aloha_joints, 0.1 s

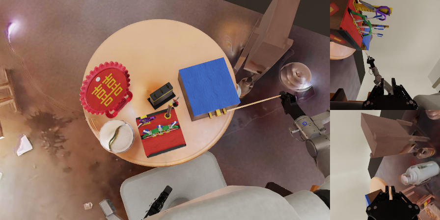R joints -27 26 17 -59 107 21 19, 291 -512 75, 86 -6 -50, -50 4 -87, 7. L joints 30 50 59 -101 -101 -11 -47, 115 26 255, 58 -82 -1, 8 5 100, 20. Camera 141 28 1176, 22 -8 -97, -35 -94 0
[0.524, 0.876, 1.026, -1.768, -1.758, -0.191, -0.813, 0.28, -0.469, 0.460, 0.290, -1.036, 1.872, 0.359, 0.331, 0.10]

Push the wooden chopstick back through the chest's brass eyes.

[0.524, 0.876, 1.026, -1.768, -1.758, -0.191, -0.813, 0.28, -0.481, 0.449, 0.289, -1.064, 1.872, 0.348, 0.318, 0.04]
